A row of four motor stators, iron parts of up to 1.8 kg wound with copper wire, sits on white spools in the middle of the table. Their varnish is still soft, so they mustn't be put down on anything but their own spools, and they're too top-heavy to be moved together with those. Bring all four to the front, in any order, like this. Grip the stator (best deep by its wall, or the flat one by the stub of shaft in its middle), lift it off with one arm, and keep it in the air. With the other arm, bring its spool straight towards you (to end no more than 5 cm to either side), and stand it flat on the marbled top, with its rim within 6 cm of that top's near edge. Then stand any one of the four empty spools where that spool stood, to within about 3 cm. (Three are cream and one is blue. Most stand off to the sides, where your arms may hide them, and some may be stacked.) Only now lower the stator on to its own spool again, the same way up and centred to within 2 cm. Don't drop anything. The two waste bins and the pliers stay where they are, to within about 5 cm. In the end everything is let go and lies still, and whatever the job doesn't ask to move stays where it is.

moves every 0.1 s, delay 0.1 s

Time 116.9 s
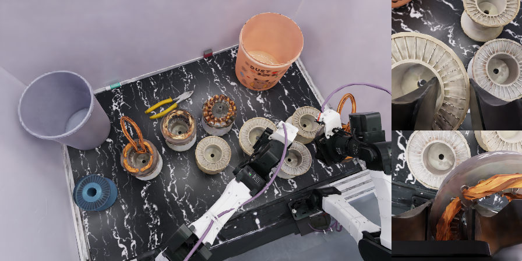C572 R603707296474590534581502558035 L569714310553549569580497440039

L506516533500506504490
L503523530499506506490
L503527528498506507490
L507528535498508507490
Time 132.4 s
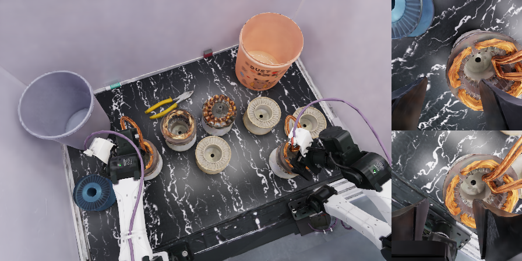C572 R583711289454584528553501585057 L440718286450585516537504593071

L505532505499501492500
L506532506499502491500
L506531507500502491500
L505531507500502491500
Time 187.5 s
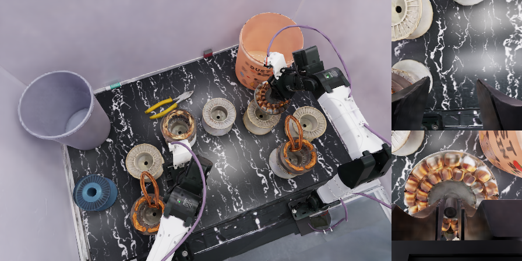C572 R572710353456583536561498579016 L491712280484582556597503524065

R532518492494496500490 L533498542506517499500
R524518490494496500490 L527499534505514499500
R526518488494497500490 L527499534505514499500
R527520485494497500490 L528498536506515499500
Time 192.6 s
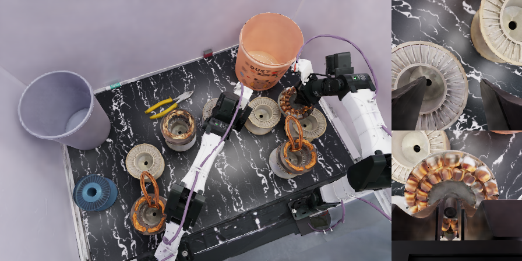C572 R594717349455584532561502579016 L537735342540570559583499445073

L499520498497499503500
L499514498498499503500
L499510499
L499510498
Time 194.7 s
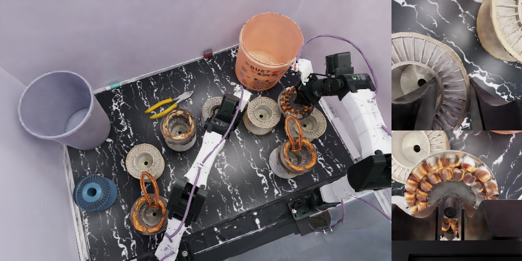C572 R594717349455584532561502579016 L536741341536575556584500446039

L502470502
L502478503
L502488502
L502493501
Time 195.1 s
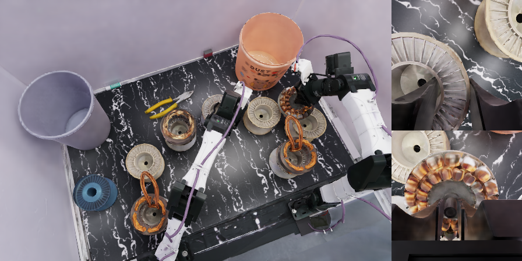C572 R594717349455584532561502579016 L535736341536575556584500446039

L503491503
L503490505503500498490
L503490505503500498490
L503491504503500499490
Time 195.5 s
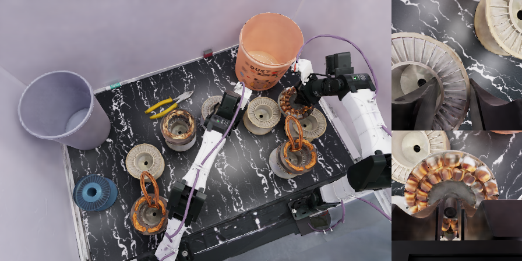C572 R594717349455584532561502579016 L535735340536575555584500446039

L503492504
L502495502
L502497502
hold
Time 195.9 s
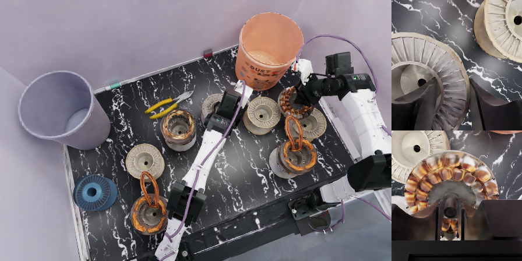C572 R594717349455584532561502579016 L536733341537574557584500446039

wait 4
L501491496501500499490
L502483492
L507470476502502498490
L511458461502503498490
L513458449502504498490
L514458447503503498490
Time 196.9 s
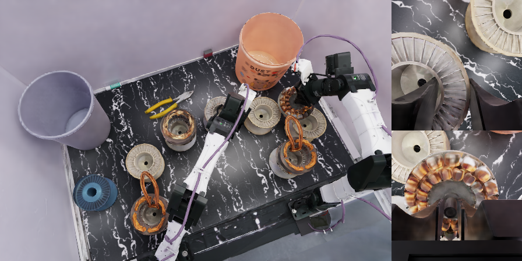C572 R594717349455584532561502579016 L541728331540574554581500442039

L512468448502502498490
L506482464
L505490466501500500490
L505491465
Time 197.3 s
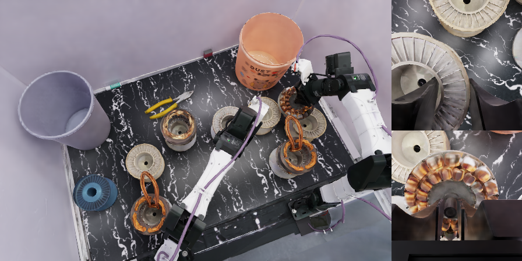C572 R594717349455584532561502579016 L545723320542573553579499439039

L506489457501500500490
L506483464
L507480464503500497490
L506483464503499497490
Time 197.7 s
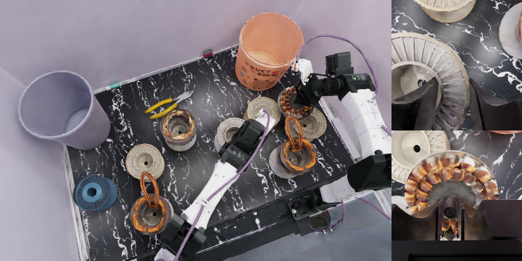C572 R594717349455584532561502579016 L550722309543574552577500436039

L505491457502500499490
L502493465
L505497465
L505502466502499499490
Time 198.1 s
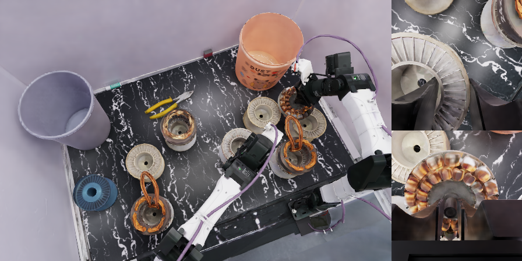C572 R594717349455584532561502579016 L553721296545574551575500434039

L505509461
L502506468
L504508470502498498490
L503510472502498498490
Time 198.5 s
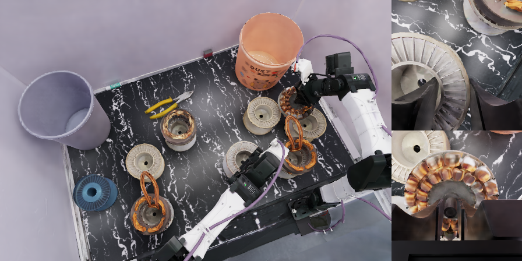C572 R594717349455584532561502579016 L557725285545575549573500432039

L504516467502498498490
L501512474502498499490
L503516474502498498490
L502518478502497497490
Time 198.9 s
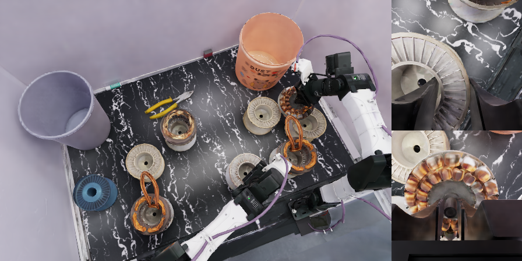C572 R594717349455584532561502579016 L559731276545576547572500430039

L501520479503497498490
L498521486502497498490
L498519493503497498490
L495515501503496497490
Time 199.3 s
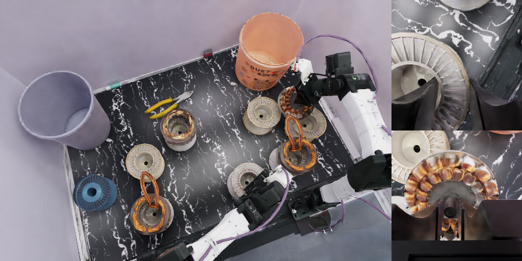C572 R594717349455584532561502579016 L561739269546575547571500430039

L494514503503496498490
L493510503502497499523
L493507502501497500523
L492507501501497501522
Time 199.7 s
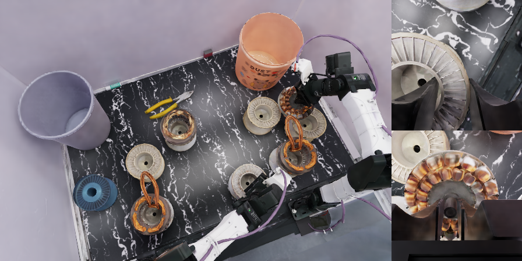C572 R594717349455583532561502579016 L562740270548572549572499431059

L490509499500498502500
L489510498499498503500
L488511498498498503500
L488511497498498503500
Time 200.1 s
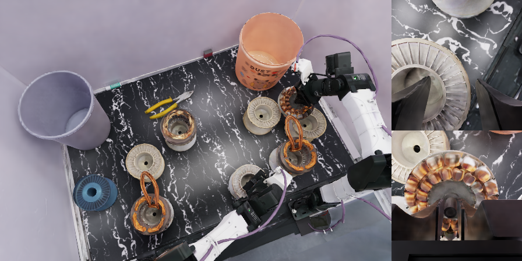C572 R594717349455583532561502579016 L562740271548572550573500431061

L490500497500498501500
L493488498502499499500
L496470498505499495500
L497458498508499493500
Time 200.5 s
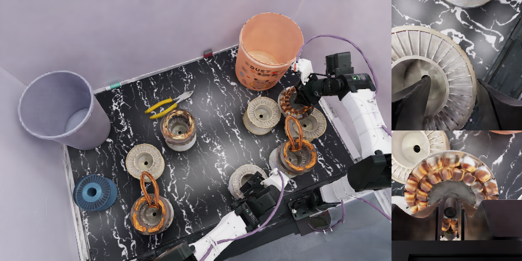C572 R594717349455583532561502579016 L560738270548571552574500432061

L496459496508500493500
L495466496506500495500
L496483496503500498500
L498495496
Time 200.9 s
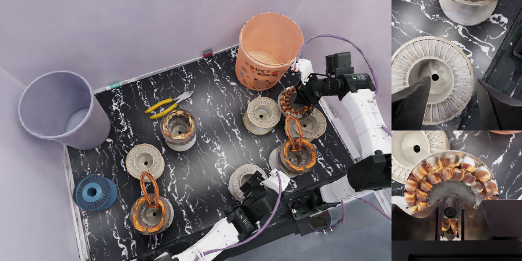C572 R594717349455583532561502579016 L559728271552563558575499433061

L498501496
L498502496
L499502496
L499502496
L499502496
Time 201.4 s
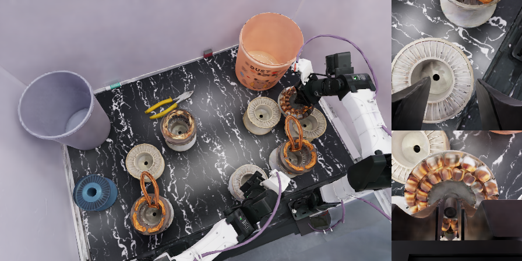C572 R594717349455583532561502579016 L559728270552563558575500433061

L498502497
L498501499
hold
hold
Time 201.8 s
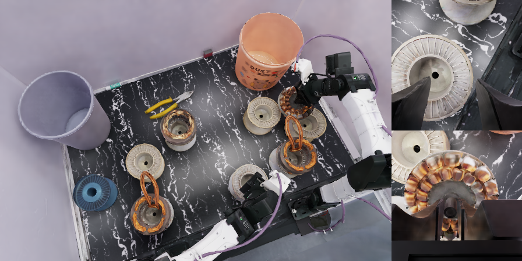C572 R594717349455583532561502579016 L558728270551564557574500433061

hold
hold
L491496500500499500500
L482493500500498500500
L469488499499496501500
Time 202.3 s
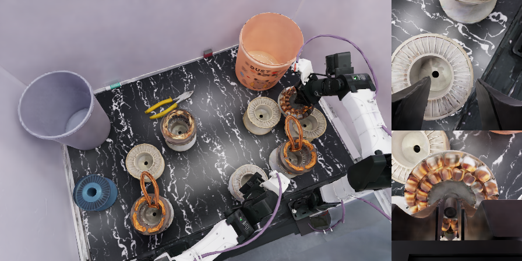C572 R594717349455583532561502579016 L557728269551564557574500433061

L461485499498494501500
L459487501498494502500
L457490499497493503500
L456494496496494504500
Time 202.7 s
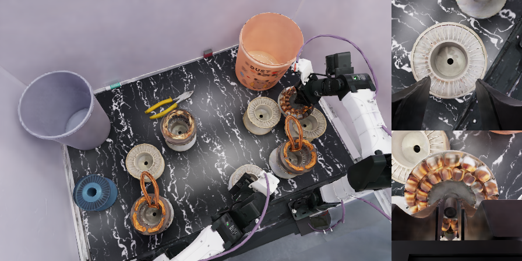C572 R594717349455583532561502579016 L546721269548563561578500438061

L454494495495494504500
L465497496496495503500
L466496494496495503500
L465497492495496503500
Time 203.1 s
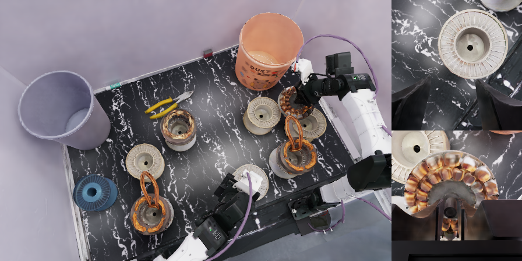C572 R594717349455583532561502579016 L534716268543564564583500444061

L458496492494494504500
L467497494495496503500
L468496492496496503500
L467496491495496503500
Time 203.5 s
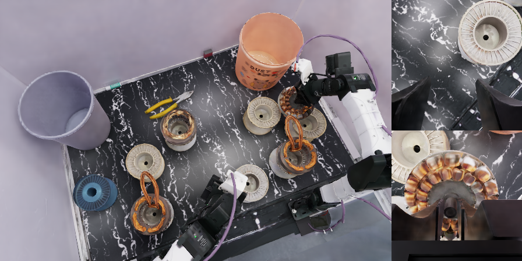C572 R594717349455583532561502579016 L522713267538566565586500450061

L460492491495495503500
L468493493496496502500
L469491492496497502505
L469489491496497502505
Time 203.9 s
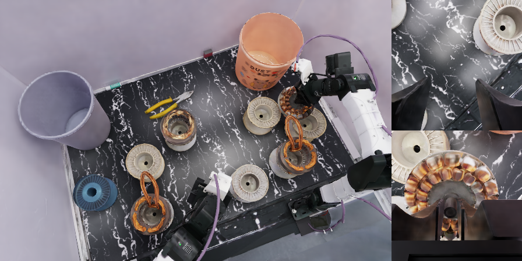C572 R594717349455583532561502579016 L509711264531569566590501457064

L463485491497495501500
L473484493498497500500
L473483493499497500500
L471485493498497500500
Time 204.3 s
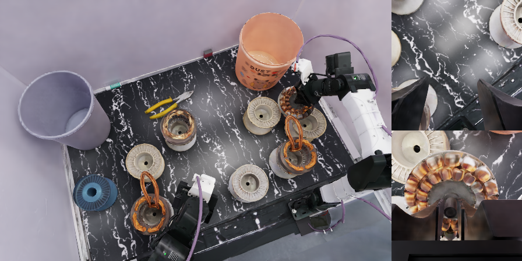C572 R594717349455583532561502579016 L498708262525569567593501464066

L463485493497495500500
L473486494
L474486494499499500500
L473489494498499500500
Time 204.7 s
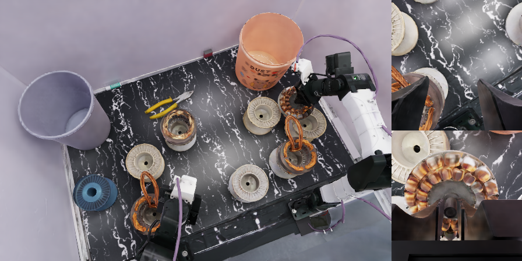C572 R594717349455583532561502579016 L488705260519570569596501472066

L471490495498499500500
L466489496499497499500
L468490496499499499500
L477491498
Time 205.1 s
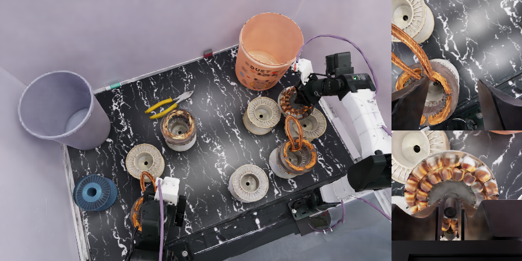C572 R594717349455583532561502579016 L473704258510572569599501485066

L476492499500502499500
L474494501500502499500
L477494502500501498500
L472495503501500499500
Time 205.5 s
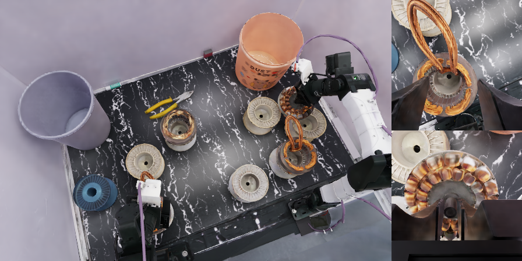C572 R594717349455583532561502579016 L463704256504572569600502492066

L471498506501501498500
L468499507501500498500
L464502509501499498505
L465504512502500498505
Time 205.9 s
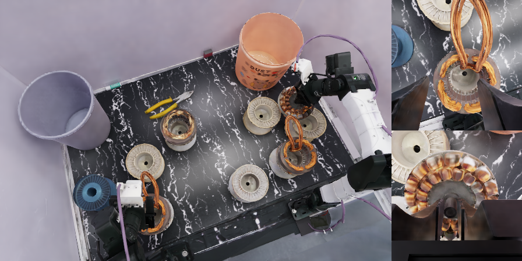C572 R594717349455583532561502579016 L453706256500574567600501499067

L462505514503499499500
L471501515504500500500
L471504518505500500500
L468508520505499500500
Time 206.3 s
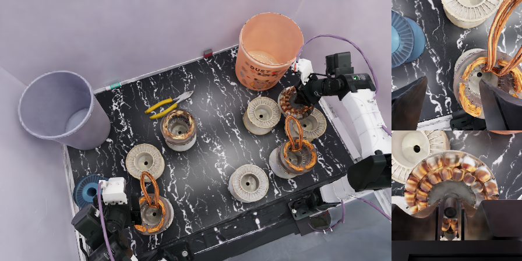C572 R594717349455583532561502579016 L443710257497576565600500505071

L461513521505497500500
L469514519503499499500
L470517520503499499500
L468517522504498499500
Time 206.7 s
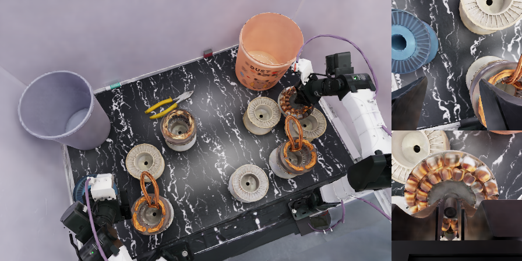C572 R594717349455583532561502579016 L433714261493575565599500510071

L462522524504496499500
L469519520504497499500
L472518520504497499500
L475514519505497500500
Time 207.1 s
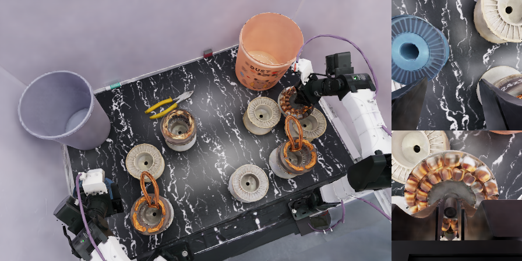C572 R594717349455583532561502579016 L425720264491575565599500514071

L474516519504497499500
L476518517503497498500
L479515515503497498500
L485510511503497499500
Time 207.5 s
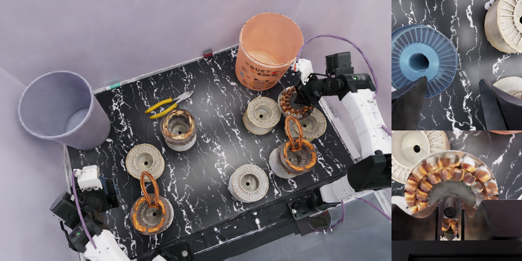C572 R594717349455583532561502579016 L420724268489574566599501516071

L487509510503497499500
L488509509502497498500
L488510509502498498500
L488512508501498497500
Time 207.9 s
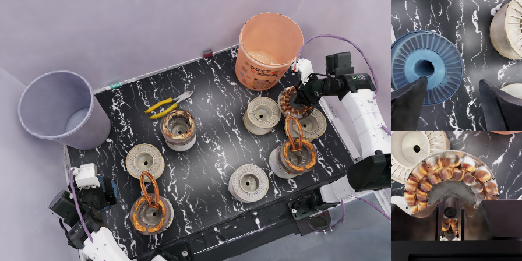C572 R594717349455583532561502579016 L417725270487573567599501517071

L488511508501498498500
L488511507501497498500
L490509506501498498500
L492508505501498497500
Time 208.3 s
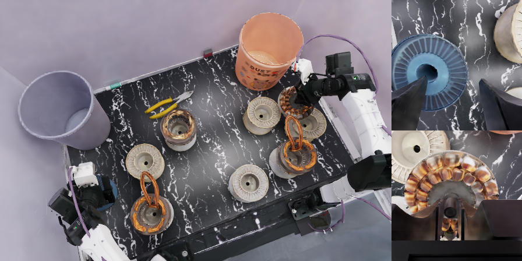C572 R594717349455583532561502579016 L415727271486573567598502518071

L494507504501498497500
L495507504501498497500
L495506504501499497500
L496506503501499497500
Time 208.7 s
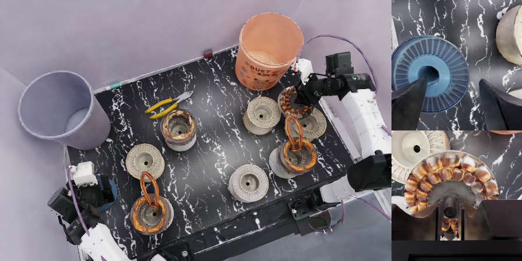C572 R594717349455583532561502579016 L415727272486573567598502519071

L497506503
L499502503
L500499503
L501498502
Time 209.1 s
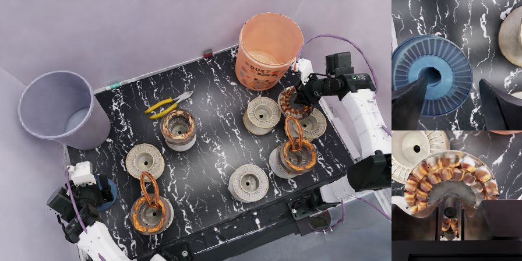C572 R594717349455583532561502579016 L414729272486574566598500520071

L502499502
L502499501
hold
hold
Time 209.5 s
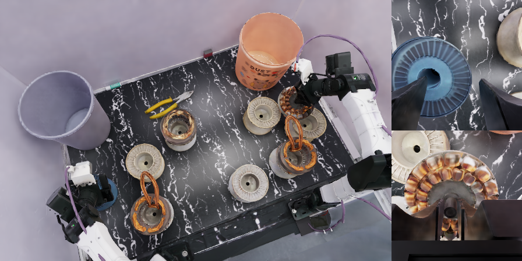C572 R594717349455583532561502579016 L414729272487573567598499520071

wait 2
L500505500498500500500
L500511500496500500500
L500519500493500499500
L499525499490500499500
